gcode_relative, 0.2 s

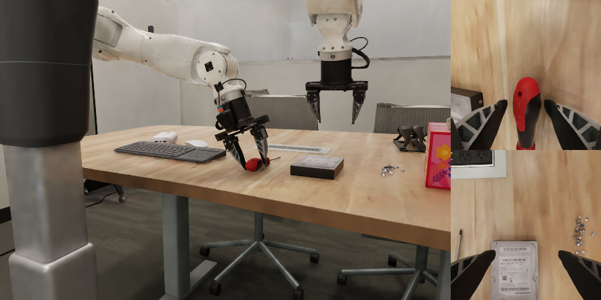R 453 -477 125, 26 -2 -97, -7 -100 0, 82. L 331 -303 25, -3 -37 -93, 6 93 -37, 48. Camera -467 -572 205, 90 39 -18, 40 -92 0

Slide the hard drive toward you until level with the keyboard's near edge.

T1 G91 G1 X0.0 Y0.0 Z0.0 A0.0 B0.0 C0.0 S82.4
T2 G91 G1 X0.8 Y11.8 Z29.0 A0.2 B0.2 C-0.1 S73.7
